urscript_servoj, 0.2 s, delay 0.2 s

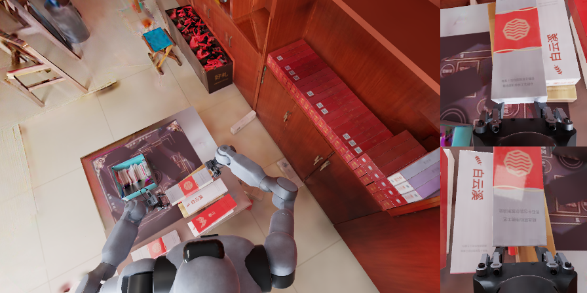R joints -10 70 -41 64 -16 -10 -67, 519 -7 164, 3 32 -95, 89 42 17, 53. L joints 71 -41 -14 -100 6 26 42, 390 259 157, 34 -35 -87, -88 -44 -16, 53. Camera 45 -45 1581, 41 -3 -91, -11 -99 -2
servoj([-0.1727, 1.2241, -0.7225, 1.1222, -0.2813, -0.1699, -1.1654]) # right
rq_move(106) # right
servoj([1.2356, -0.7091, -0.2433, -1.7389, 0.0982, 0.4544, 0.7349]) # left
rq_move(106) # left

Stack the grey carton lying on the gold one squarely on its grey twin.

servoj([-0.3358, 1.1922, -0.6879, 1.3304, -0.2028, -0.2174, -1.0876]) # right
servoj([1.6075, -0.5604, -0.4502, -1.8681, 0.0379, 0.3739, 0.6414]) # left
rq_move(107) # left
